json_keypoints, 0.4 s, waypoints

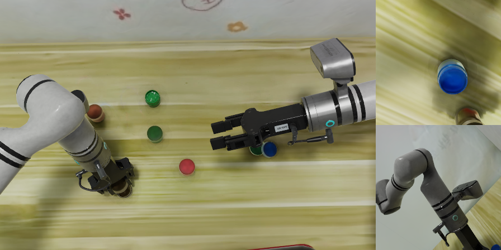R 283 -37 242, -6 96 -26, 66 -16 -74, 46. L 241 167 57, -28 -11 -95, 40 -92 -1, 35. Camera 157 32 863, 23 -3 -97, -11 -99 0
{"right": {"points": [290.0, -152.3, 273.8, 261.0, -31.6, 266.3, 304.2, -42.0, 218.0]}, "left": {"points": [273.9, 181.0, 171.2, 251.7, 142.0, 56.5, 229.7, 192.6, 56.9]}}

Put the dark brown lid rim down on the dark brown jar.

{"right": {"points": [290.0, -152.2, 273.7, 260.9, -31.5, 266.3, 304.3, -42.0, 217.7]}, "left": {"points": [268.9, 178.6, 162.3, 245.2, 142.3, 47.8, 225.7, 186.9, 48.0]}}
